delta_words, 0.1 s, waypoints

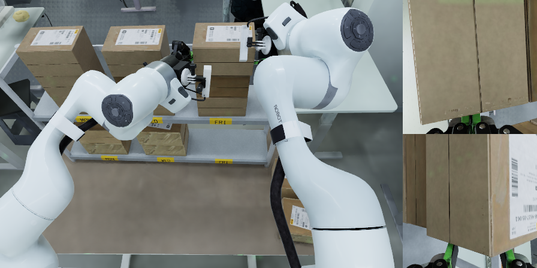R 132 497 613, -33 66 68, 4 -71 71, 46. L -60 503 623, 37 33 87, -3 94 -35, 0. Camera 1118, -5 82 56, 100 6 0

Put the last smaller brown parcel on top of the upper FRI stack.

R left 12 down 12 away 12 ccw 1 tipleft 1 open 1 L right 4 down 11 away 7 cw 1 open 1
